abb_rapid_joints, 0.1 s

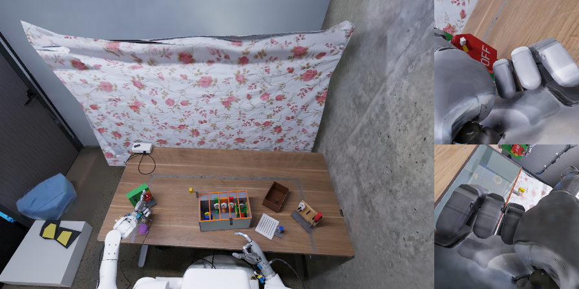R joints -101 -28 -8 -102 9 51 8, 263 -81 152, 13 99 -1, -98 13 13, 90, tips -66 -111 234, -62 -218 233, -22 -137 133, -3 -139 130, 16 -145 125. L joints 75 39 -24 -106 -109 39 48, 531 427 130, 85 -52 0, 0 0 -100, 90, tips -88 113 220, -90 220 218, -35 144 124, -15 144 123, 4 153 118. Camera -81 -19 1332, 65 3 -76, 3 -100 -2
T_ROB_R: MoveAbsJ [-100.7,-28.1,-8.0,-102.0,8.7,51.4,8.5], vmax, fine, tool0;
T_ROB_R: g_MoveTo 90.5;
T_ROB_R: Set_thumb [-65.9,-111.2,234.0];
T_ROB_R: Set_index [-61.7,-217.7,233.3];
T_ROB_R: Set_middle [-21.8,-137.2,133.3];
T_ROB_R: Set_ring [-2.8,-139.1,130.1];
T_ROB_R: Set_little [16.1,-145.4,124.6];
T_ROB_L: MoveAbsJ [75.2,39.0,-23.7,-105.9,-109.4,38.8,48.5], vmax, fine, tool0;
T_ROB_L: g_MoveTo 90.0;
T_ROB_L: Set_thumb [-88.1,113.3,219.6];
T_ROB_L: Set_index [-90.2,219.6,218.0];
T_ROB_L: Set_middle [-35.1,143.9,124.0];
T_ROB_L: Set_ring [-15.3,144.2,123.4];
T_ROB_L: Set_little [4.4,152.7,117.5];

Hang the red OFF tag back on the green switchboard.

T_ROB_R: g_MoveTo 92.6;
T_ROB_R: Set_thumb [-65.9,-111.5,234.0];
T_ROB_R: Set_index [-61.5,-217.1,233.5];
T_ROB_R: Set_middle [-21.7,-137.1,133.4];
T_ROB_L: MoveAbsJ [75.3,38.7,-23.6,-106.3,-109.4,38.2,48.9], vmax, fine, tool0;
T_ROB_L: g_MoveTo 52.0;
T_ROB_L: Set_thumb [-84.6,122.9,221.6];
T_ROB_L: Set_index [-86.8,211.4,220.3];
T_ROB_L: Set_middle [-35.1,143.8,124.1];
